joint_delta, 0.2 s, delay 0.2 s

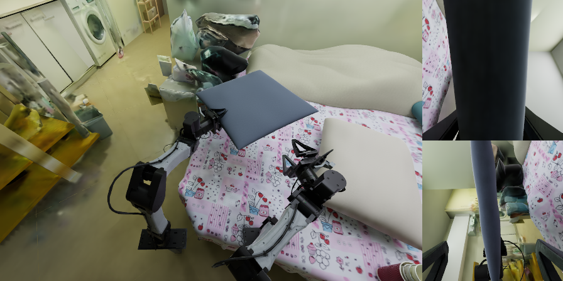R joints -53 35 38 -3 -64 90, 237 -293 334, 98 19 0, 0 1 -100, 98. L joints -23 99 73 31 32 -95, 448 -59 328, 57 -82 7, 0 8 100, 46. Camera -120 15 852, 62 -1 -78, -2 -100 0

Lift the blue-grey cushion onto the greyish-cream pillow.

L501499498502509502454
